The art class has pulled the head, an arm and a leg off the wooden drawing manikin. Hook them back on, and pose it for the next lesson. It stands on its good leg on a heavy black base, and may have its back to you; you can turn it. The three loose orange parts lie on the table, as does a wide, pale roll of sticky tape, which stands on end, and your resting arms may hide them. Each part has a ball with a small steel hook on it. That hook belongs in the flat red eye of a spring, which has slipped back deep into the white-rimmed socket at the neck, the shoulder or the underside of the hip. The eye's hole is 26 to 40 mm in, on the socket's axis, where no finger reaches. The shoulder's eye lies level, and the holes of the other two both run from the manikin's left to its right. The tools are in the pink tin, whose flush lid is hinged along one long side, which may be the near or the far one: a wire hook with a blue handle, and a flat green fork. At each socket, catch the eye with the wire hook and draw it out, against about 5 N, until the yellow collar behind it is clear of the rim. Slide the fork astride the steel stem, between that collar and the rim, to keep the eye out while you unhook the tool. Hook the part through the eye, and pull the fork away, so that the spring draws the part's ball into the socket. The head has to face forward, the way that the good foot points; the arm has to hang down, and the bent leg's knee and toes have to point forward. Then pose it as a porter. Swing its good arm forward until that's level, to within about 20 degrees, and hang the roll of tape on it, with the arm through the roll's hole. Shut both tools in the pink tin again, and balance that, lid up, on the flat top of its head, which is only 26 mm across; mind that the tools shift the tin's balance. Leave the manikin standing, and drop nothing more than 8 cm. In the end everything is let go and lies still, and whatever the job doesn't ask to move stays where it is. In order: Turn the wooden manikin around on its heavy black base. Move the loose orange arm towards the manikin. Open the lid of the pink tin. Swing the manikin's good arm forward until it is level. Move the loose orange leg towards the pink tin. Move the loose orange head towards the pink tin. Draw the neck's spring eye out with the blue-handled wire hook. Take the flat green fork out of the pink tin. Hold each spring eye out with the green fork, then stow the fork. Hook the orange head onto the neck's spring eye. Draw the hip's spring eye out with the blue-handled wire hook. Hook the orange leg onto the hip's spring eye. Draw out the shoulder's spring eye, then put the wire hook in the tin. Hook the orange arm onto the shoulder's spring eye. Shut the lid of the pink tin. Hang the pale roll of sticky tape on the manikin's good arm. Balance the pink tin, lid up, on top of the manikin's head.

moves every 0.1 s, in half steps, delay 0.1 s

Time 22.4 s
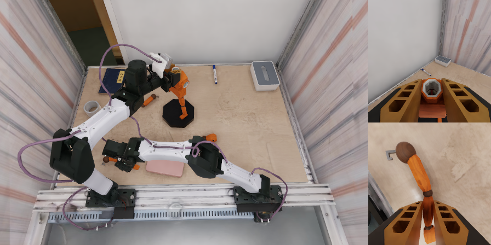C560 R431730327465592519550502586017 L492653395572515568569498427034

R480514516507506507490 L487504485497514506490
R482512516507506507490 L487504485497514506490
R484518515507506507490 L487504485497514506490
R486522515506506505490 L487504485497514506490
R488526515506506505490 L487504485497514506490
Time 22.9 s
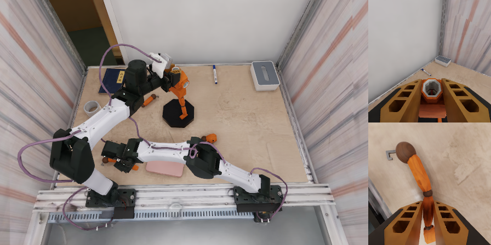C560 R430731327465592519550502587017 L492653395572515568569498427034

R490526515506506505490 L487504485497514506490
R488520515506506505490 L487504485497514506490
R486514515507506507490 L487504485497514506490
R484510517507506507490 L487504485497514506490
R484508517507506507490 L485504484497514506490
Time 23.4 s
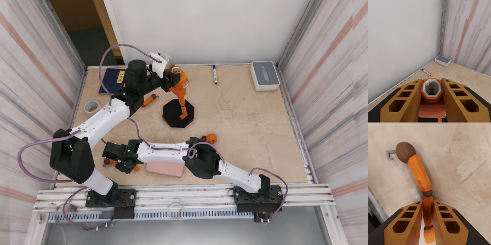C560 R431734326466592518550501587017 L492653395572515568569498427034

R484508517507506507490 L487504485497514506490
R486506515505506507490 L487504485497514506490
R489504511504504504490 L487504485497514506490
R493500507 L487504485497514506490
R498500504 L487504485497514506490
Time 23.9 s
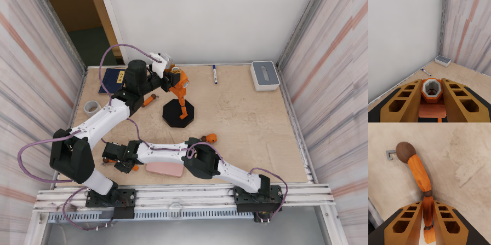C560 R429735328465591521552500586017 L492653395572515568569498427034

R498496504 L487504485497514506490
R498496502 L487504485497514506490
L485504484497514506490
R498496502 L487504485497514506490
R500496502 L487504485497514506490
R500496502 L487504485497514506490
R500496502 L485504484497514506490
R500496500 L487504485497514506490
R498496500 L487504485497514506490
L485504484497514506490
L487504485497514506490
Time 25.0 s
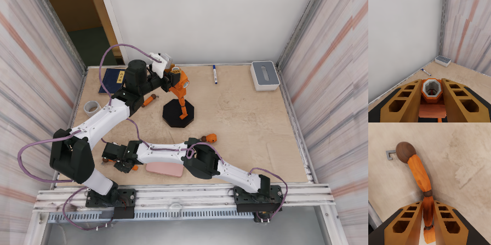C560 R428735328464591522552500585017 L492653395572515568569498427034

R504502498 L487504485497514506490
R504502498 L487504485497514506490
R504502498 L487504485497514506490
R504502498500500500514 L487504485497514506490
R504502498500500498513 L485504484497514506490
R504502498500500498511 L487504485497514506490
R504502498 L487504485497514506490
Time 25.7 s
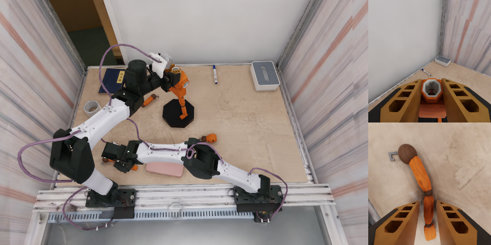C560 R428735328464591522552500585029 L492653395572515568569498427034

R504502498 L487504485497514506490
R504502500 L487504485497514506490
R508476499 L497504470497526506490
R512450497498498496500 L509504455497540506490
R515424508502492502500 L511504445499552506490
R510398519505486515500 L514504439499560506490
R532398523506476519500 L510504441497562506490
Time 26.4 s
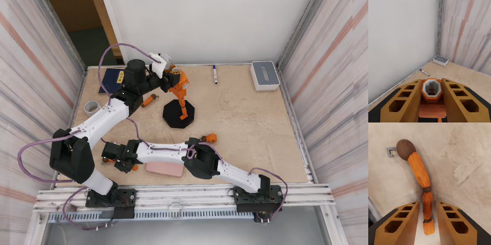C560 R431733328467592521551498586029 L492653393577514562563498422034

R549398531506470525500 L507504446497564506490
R537406534507472529500 L505506452497558506490
R531418531507472529540 L504506458499558506490
R530430523505472527540 L498506464500556504490
R547440517504470522540 L493506467500556504490
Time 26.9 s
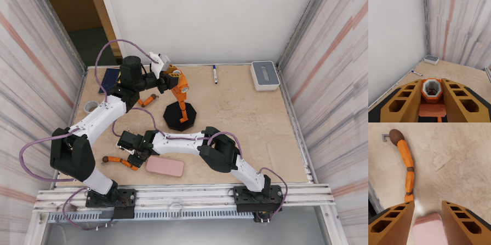C560 R445726333463591519542498591058 L493653389587516547548498412034

R527440513504476520525 L489504473500546502490
R526436517506476523516 L484504478500544502490
R530436517506474523500 L482502482502546500490
R555442515504472520500 L479502486502548500490
R534442517504478520500 L481502486502542498490
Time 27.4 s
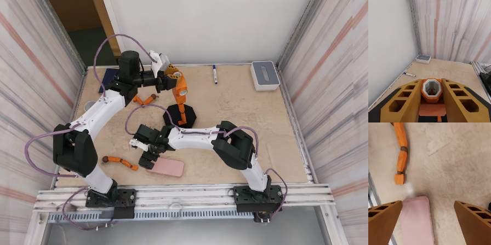C560 R458725336461591514532499595093 L493653387593518531532498405034

R532442517504478520500 L481502486502544498490
R537446516504476520500 L483502486502548498490
R545452511504478519500 L483502486502550496490
R550448519504480519500 L484502482501550494490
R542446518504480520500 L486502481501548492490
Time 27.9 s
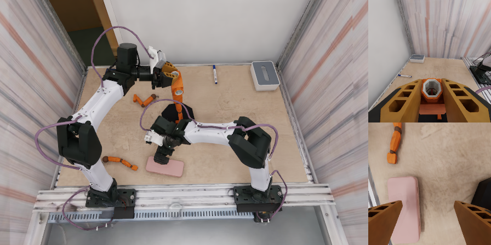C560 R472723340459591510525500597093 L491653388597520516517498401034

R523452510504482520500 L488502479501542492490
R517456510504488519500 L488502477499540490490
R513460509504490517500 L488500475499538488490
R505462507504492517500 L491500473497536486490
R497460506504494517500 L491500471498530484490
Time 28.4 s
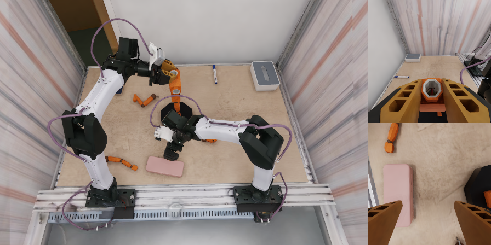C560 R480721343458590509522501598093 L490653389597524505506499400034

R488462499504492517500 L493500485498518482490
R486462497504492517500 L492500495498512482490
R486462497504492517500 L494500503498506482490
R486462497504492517500 L494500503499506486490
R486466501505494515500 L493500509501502488490
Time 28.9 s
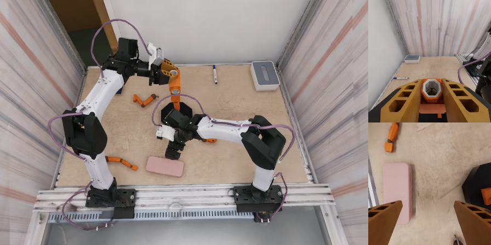C560 R481719343456589509521500598093 L490653389598521505505498400034

R490478501503496510500 L492500515501500492490
R496494502 L492500521501496492490
L491500527501492494490
R502504500 L491500531501490494490
L491500531500490496490
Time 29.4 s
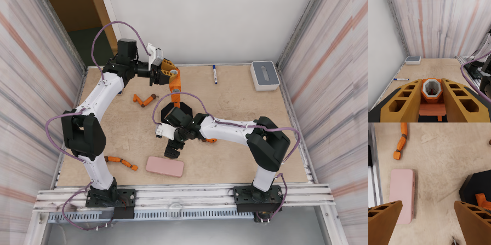C560 R479715343450586509518500598093 L490653390598518506507498400034

L489500527502492496490
L489502525502494498490
L488502523504496498490
L488502521
L488502521
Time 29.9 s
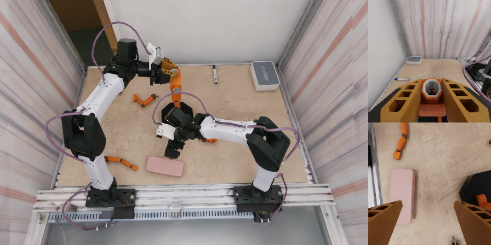C560 R479715343450586509518500598093 L490653391598517508508497400034

L488502521
L488502521
L488502521
L488502521
L488502521
L488502521
L488502521
L488502521
L488502521504496498527
L488502521504496498527
L488502521504496498524
L489502511
L489502507
L489502509
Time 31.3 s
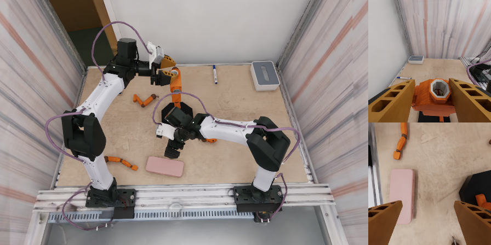C560 R479715343450586509518500598093 L490653393598518511512497401060

L491502507
R490508477502506502500 L475502493500506498500
R476514453504510504500 L460500480498508502500
R475520431502510504500 L452498475498506504500
R468510420503506508500 L452496473495504506500
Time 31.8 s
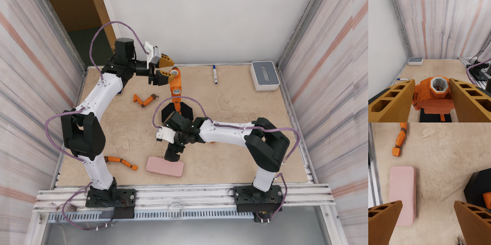C560 R479720339452587509519500598093 L487653392598516509509499400061

R473496445505508511500 L463494472496504504500
R476492455505508511500 L473498465493506505500
R474492459505506511500 L489502451493514505500
R477502466503502510500 L488512459495516506500
R482508474503500508500 L483526470497514506500
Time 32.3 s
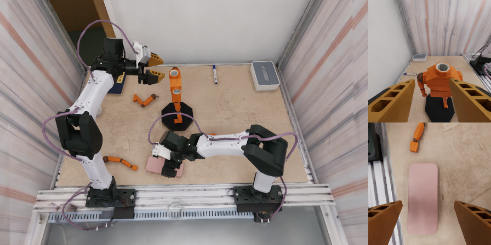C560 R476725323452587508517501598093 L477653394597520514513506401061

R487510493503502508500 L482552494492510503482
R486512501503504506500 L487574511484508500482
R488514501504502504500 L494572516482506498490
R492524499502502500500 L503562514482504494500
R500536496500502496500 L509552513485502490500
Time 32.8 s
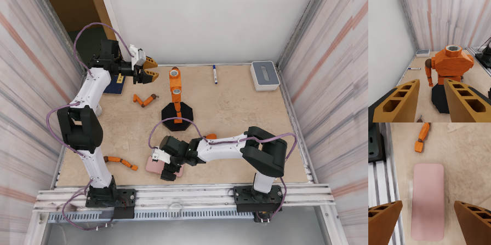C560 R475726323449585509517500598093 L471662401596523517515508402043

R502534496 L515550510483502486500
R500526496 L517556508479502486500
R496514498 L524558504479506486500
R494512497 L528556501481508486500
R496512498 L531560495485510486500
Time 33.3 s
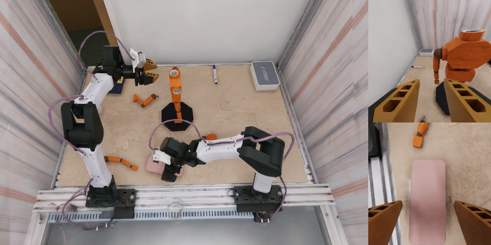C560 R475729323450586509518500598093 L470671407596518522521507402043

R496512498 L533566489485512486500
R496510498 L536580483487516489500
R498506498 L536586479489520491500
L535580475489522491500
L533572469487522493500
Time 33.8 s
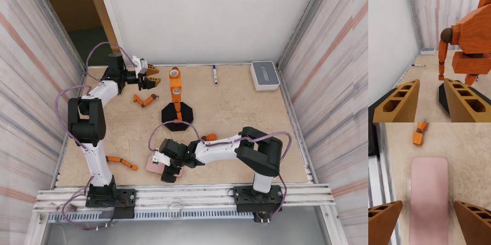C560 R475730322451587509518500598093 L471682411596514522521506402043

L532562463486522495500
L532554461486522497500
L532552459486520497500
L532548459486520497500
L532542459484520496500
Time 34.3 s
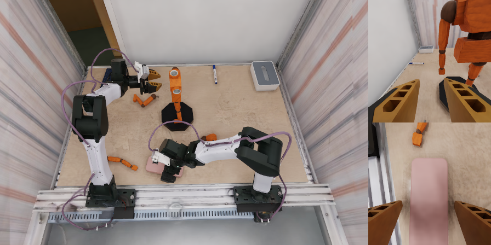C560 R475730322451587510518500598093 L471691411597514519518507402043

L532540459484518496500
L532542461482518498500
L532542461480518498500
L532544461478518498500
L532538461478518496500
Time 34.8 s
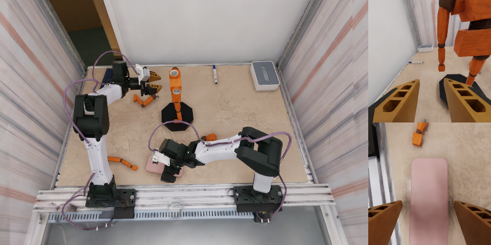C560 R475730322451587510518500598093 L471694411597514518517508402043

L532526461478518496500
L532518461480516496500
L532516461480516496500
L532514461480516496500
L532514463480516496500
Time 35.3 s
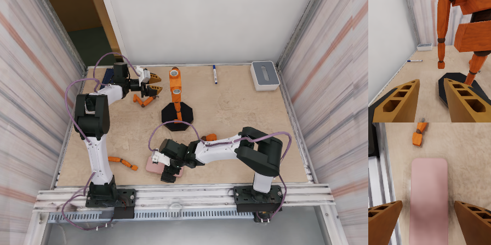C560 R475730322451587510518500598093 L471696411598515517516507402043

L530514465482514496500
L521514474484510496500
L508512485488506499500
L499510492490502501500
L496508496492500501500
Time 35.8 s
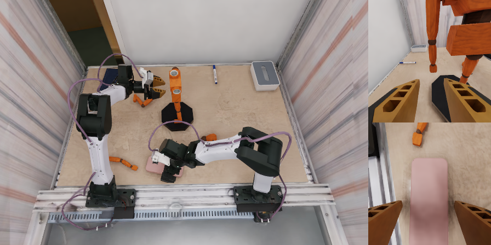C560 R475730322451587510518500598093 L476698406599514509509500400043

hold
L498496504
L497494506
L497494506
L498496504
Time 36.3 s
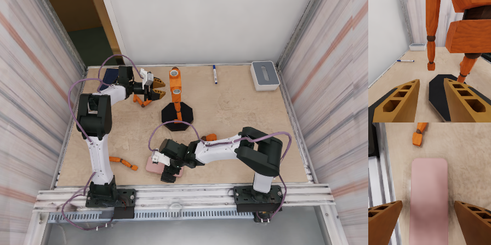C560 R475730322451587510518500598093 L475698406599514508509498400043

hold
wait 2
L512498505502498500500
L525498511504496498500
R504502504 L539500512
R509504507500502500500 L551508509
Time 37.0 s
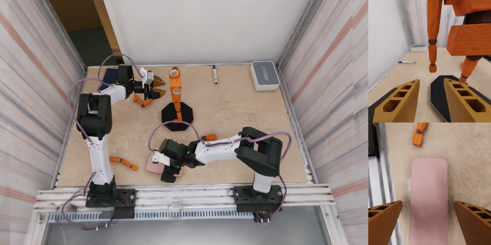C560 R475730322451587510518500598093 L476697407599513509509500400043

R509504507 L556522504
R509504507 L548528505496496504500
R508504505 L534526505496494504500
R508504505 L525522509496494504500
R508504503 L523516510498492504500
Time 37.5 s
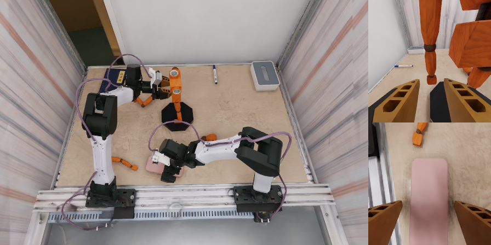C560 R475730322451586510518500598093 L485698406599512506506501400043

R506502503 L523514508498492502500
R504500504 L521512508500494502500
R500496504 L521512506500494502500
R502496504 L520516506498494504500
R500496502 L522516504498496504500
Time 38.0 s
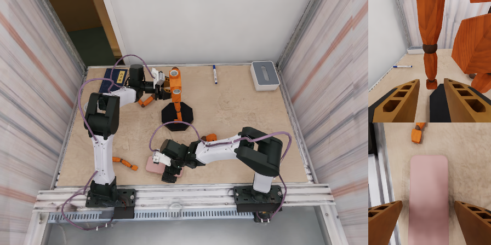C560 R476731322451587510519500598093 L489699407599512506506500400043

R500496502 L520514506
R500496500 L515512508500494502500
R500496500 L509508509500494502500
R500496500 L507504511500494502500
R500496500 L507504509500494502500
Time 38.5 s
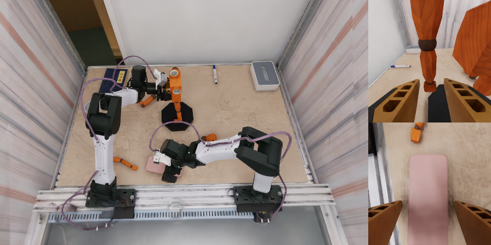C560 R476731322451587510519500598093 L490700406599513505505499400043

R498496500 L507504509500494502500
R500496500 L505504509502494502500
R498496500 L504502504
R498496500 L502502502
hold
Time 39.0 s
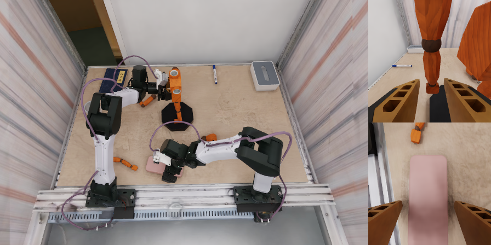C560 R476731322451587510519500598093 L491700407599514508508500400043

hold
L500504498
L500504496
L500504496
L500504496
L500504496
L498504498
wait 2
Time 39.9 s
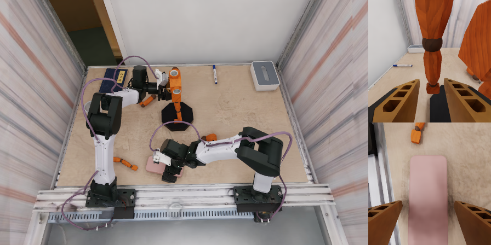C560 R476731322451587510519500598093 L491700407599514509509500400043

hold
R500500500500500500495
R500500500500500500495
R500500500500500500494
R500500500500500500494
R500500500500500500494
R500500500500500500494
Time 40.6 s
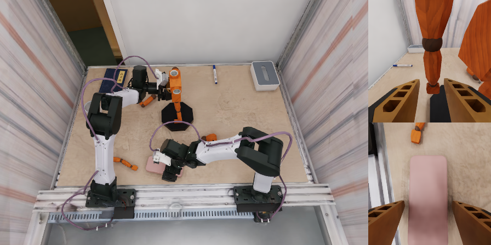C560 R476731322451587510519500598082 L491700407599514509509500400043

R500500500500500500494
R500500500500500500494
R500500500500500500494
R500500500500500500494
R500500500500500500494
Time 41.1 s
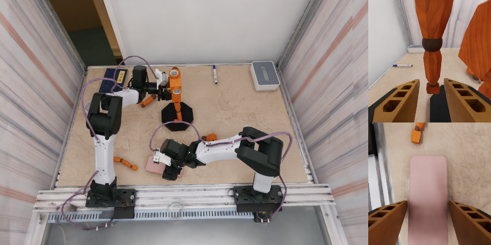C560 R476731322451587510519500598072 L491700407599514509509500400043

R500500500500500500494
R500500500500500500494
R500500500500500500494
R500500500500500500495
R500500500500500500495
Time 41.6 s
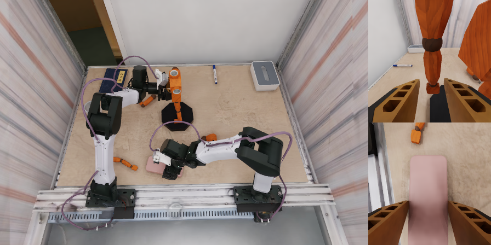C560 R476731322451587510519500598068 L491700407599514509509500400043

R500498496492500501507
R501498492484498502500
R501496492482498502500
R501494492478498502500
R501494490478498502500
R501494490476498502500
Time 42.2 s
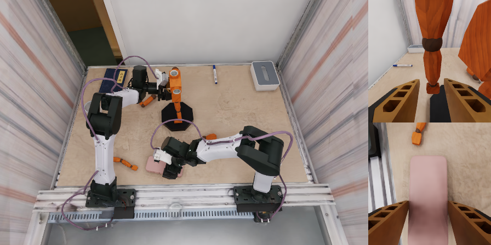C560 R476730322449586505519505598068 L491700407599514508509500400043

R499494488476498502500
R499494486474498501500
R500492484470498503500
R498490484463496504500
R498488484459496504500
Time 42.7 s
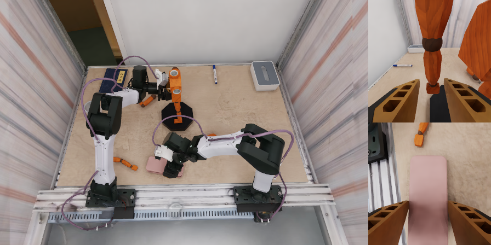C560 R477729322447585494518518597068 L491700407599514508509500400043

R496488483455496506500
R498492482453496503500
R500498480451496503500
R502504480450496501500
R502506480450496501500
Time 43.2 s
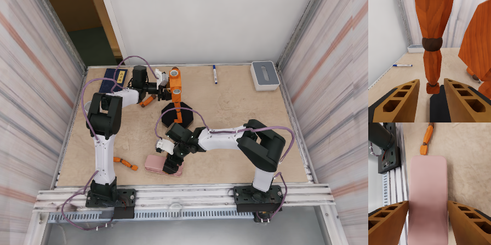C560 R476725323442579480516535592068 L491700407599514508509499400043

R502504480450496501500
R502502480448496501500
R504500480447496503500
R504500480447496503500
R506500480447496503500
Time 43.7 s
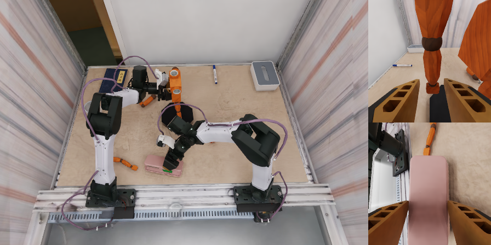C560 R476724324439571465515554583068 L491700407599514508508499400043

R504500482447496503500
R504500484452496501500
R504502484456496502500
R503504486464496500500
R503508488470496499500
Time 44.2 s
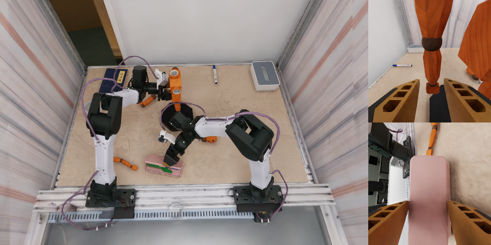C560 R476723325437562453513568572068 L491700407599514508508499400043

R503508486474496497500
R505506486478496498500
R506506484480496498500
R506508484480496498500
R506508484482496498500
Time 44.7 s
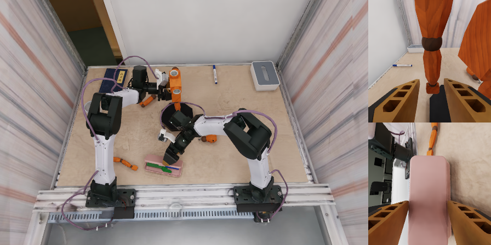C560 R475723325437560451513571569068 L491700407599514508508499400043

R506508484482496498500
R505508486484496498500
R505504488488498499500
R503500494494498499500
R500498496
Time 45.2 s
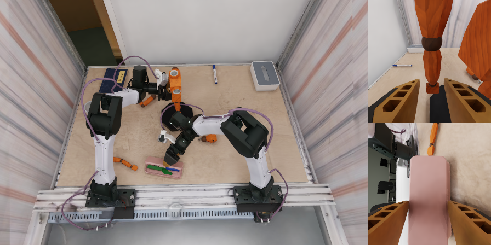C560 R476724323438557445513576564068 L491700407599514508508499400043

hold
hold
hold
hold
R500502500500500500517 L500500500500500500495
R500502500500500500517 L500500500500500500495
